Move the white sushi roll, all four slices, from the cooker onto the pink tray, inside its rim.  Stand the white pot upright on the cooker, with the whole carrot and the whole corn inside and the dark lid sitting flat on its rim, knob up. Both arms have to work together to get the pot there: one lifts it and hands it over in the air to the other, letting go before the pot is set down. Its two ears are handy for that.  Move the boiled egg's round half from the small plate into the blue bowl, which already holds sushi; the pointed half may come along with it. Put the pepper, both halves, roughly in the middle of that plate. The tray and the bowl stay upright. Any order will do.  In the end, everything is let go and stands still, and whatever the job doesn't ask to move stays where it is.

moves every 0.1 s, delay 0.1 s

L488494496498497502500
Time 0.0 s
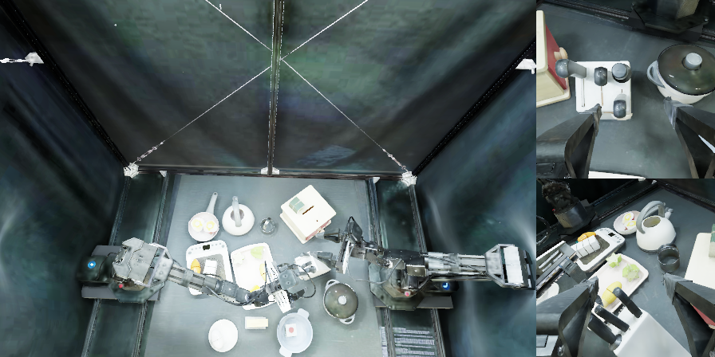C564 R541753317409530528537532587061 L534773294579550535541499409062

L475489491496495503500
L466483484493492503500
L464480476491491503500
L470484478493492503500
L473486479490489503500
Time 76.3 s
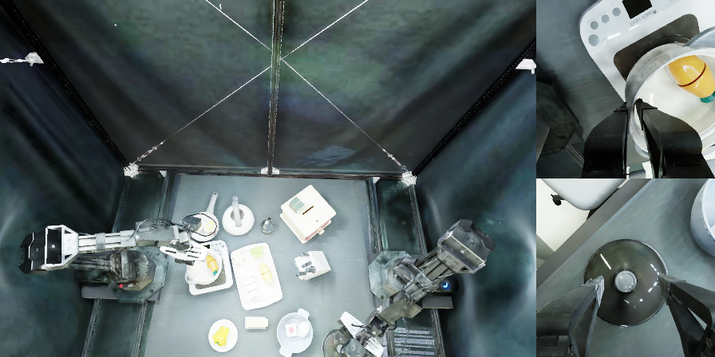C564 R567795241457580458429499571051 L439783305506599487597491479004

R506508503
R506508504
R506508504 L502504500504500498497
R506509504502499498500 L503508500507500496497
R506509504502499498500 L505511499509501494497
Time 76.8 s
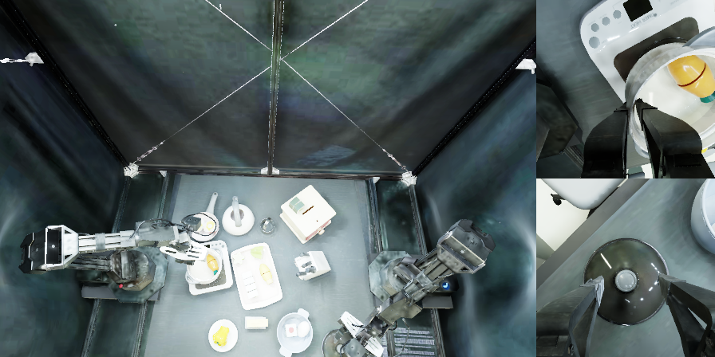C564 R567795241457580458430500571051 L439784306507599489598491480004

R506509504 L505513499510502494497
R506508504 L504516500507501496497
R506509504 L503519499504501498497
R506509503 L501513500
R505508503 L500506499
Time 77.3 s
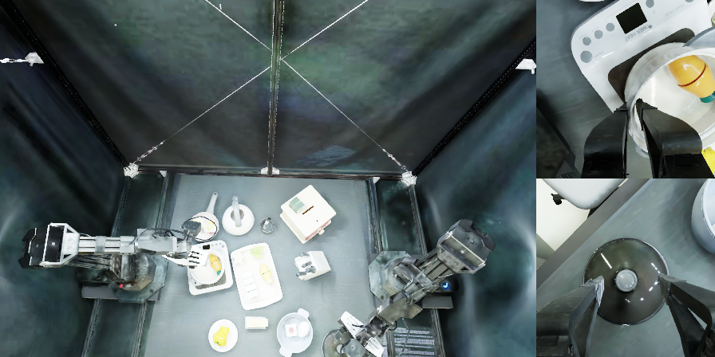C564 R567795241457580458430500571051 L441791306513599500597487479004

R506508504 L500502499500501500525
R506508504 L499501499500501500525
R506509504502499498500 L499501498500501500518
R505508503
R505508503
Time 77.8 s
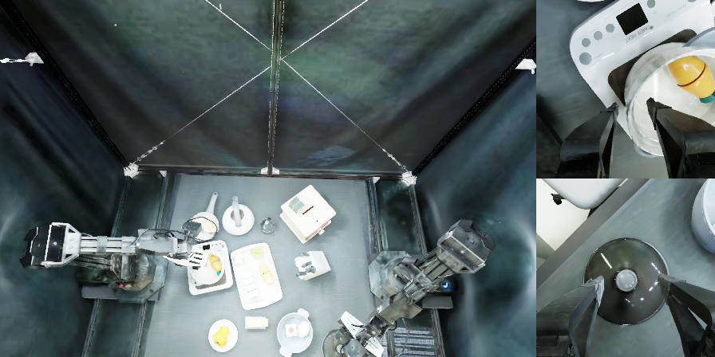C564 R567795240458580458430500571051 L441791306514599500597487479028

R506508504
R505508504
R506509504 L502485500500498499500
R506509504 L505469500500495498500
R505509504 L515452501500491497522
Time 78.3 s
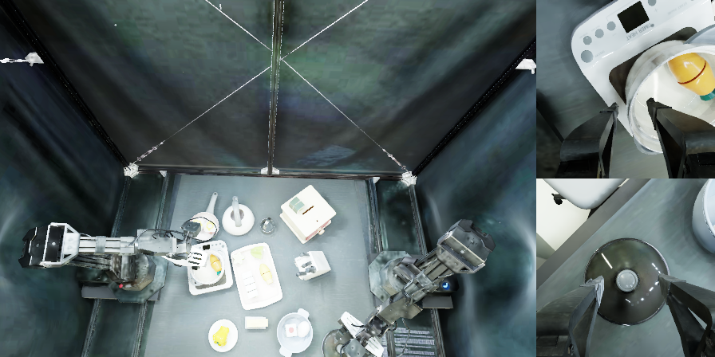C564 R567795240458580458430500571051 L441788306514599500597486481028

R505508504 L523445499500488498522
R506509505502499498500 L533460498500489498512
R505508504 L540477497500491498500
R505508504 L545488497500491498500
R505508505 L546491497500492498500
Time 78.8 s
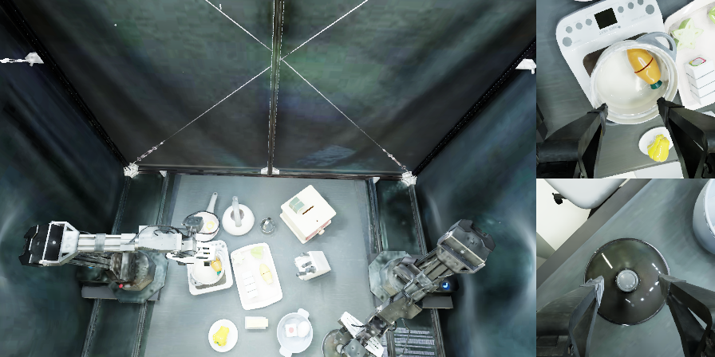C564 R567795240458580458429500571051 L452775305515599501599485496049

R505508504 L546493497500492498500
R505509505 L548493497500492497500
R505509505 L533494498500495497500
R504508505 L533493498500495497500
R505509505 L538493498500494498500
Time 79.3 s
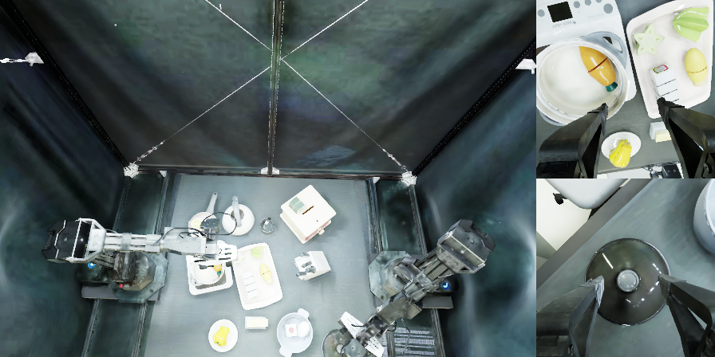C564 R567795240458580457429500570051 L468774304515599503599485507049

R505509505503500498500 L546492496500493497500
R504508505 L546492496500492497500
R504508505 L547491496500492497500
R504508504 L546491496500492497500
R504508504 L546494497500492497500
